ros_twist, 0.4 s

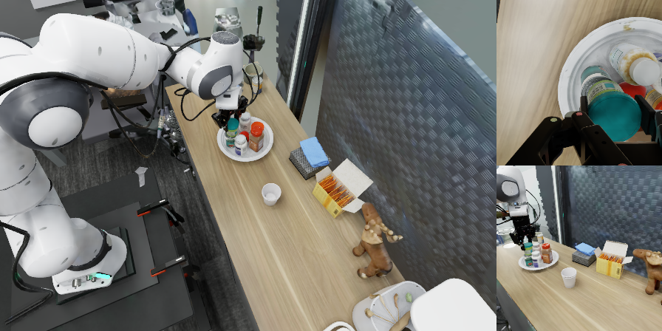R 532 250 108, -1 1 -100, 94 34 -1, 51. Camera 355 -364 873, 19 48 -85, 93 -37 0

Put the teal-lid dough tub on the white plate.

twist: {linear: {x: -0.001, y: -0.001, z: 0.002}, angular: {x: 0.00, y: 0.00, z: 0.00}}
gripper: {position: 0.011}
